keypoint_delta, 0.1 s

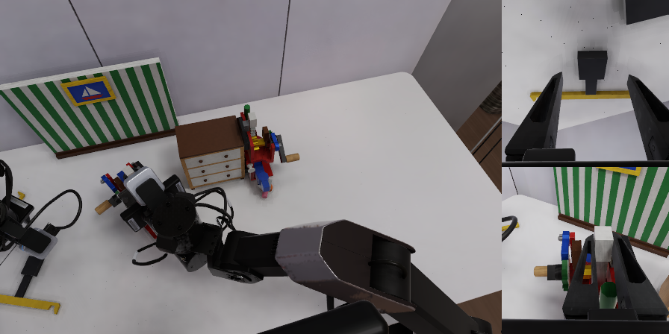R -207 491 284, -67 7 74, 74 -3 68, 14. L -468 619 223, -29 95 11, -38 0 -93, 53. Camera 663, 0 85 52, 100 0 0

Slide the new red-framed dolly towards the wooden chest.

R481488508540489538524490514 L500500500498500496502500504
